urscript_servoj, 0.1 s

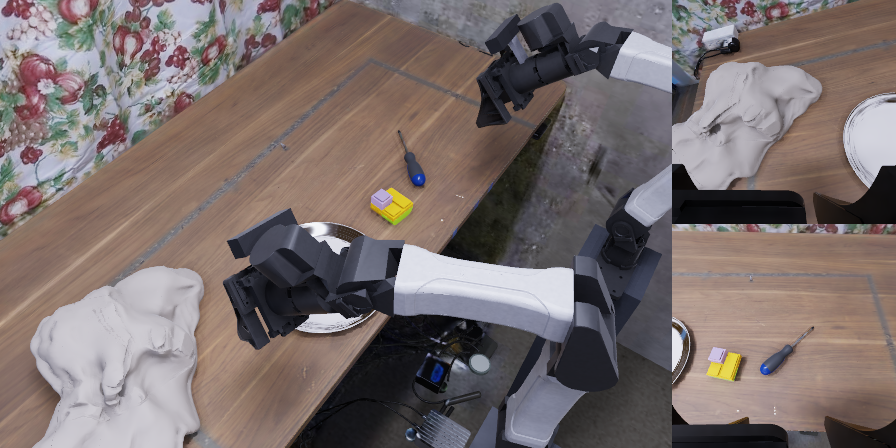R joints 0 72 71 -43 -1 -1, 328 -246 222, 72 2 -69, 3 -100 0, 74. L joints 21 88 83 -39 13 28, 387 379 223, 74 4 -67, -12 -97 -20, 58. Camera 42 702 974, 37 -54 -76, -82 -57 1
servoj([0.0019, 1.2513, 1.2361, -0.7499, -0.0194, -0.0144]) # right
rq_move(0) # right
servoj([0.3699, 1.5312, 1.4530, -0.6846, 0.2250, 0.4807]) # left
rq_move(54) # left

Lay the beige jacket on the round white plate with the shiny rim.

servoj([0.4448, 1.6680, 1.5590, -0.6837, 0.3363, 0.6672]) # left
rq_move(44) # left
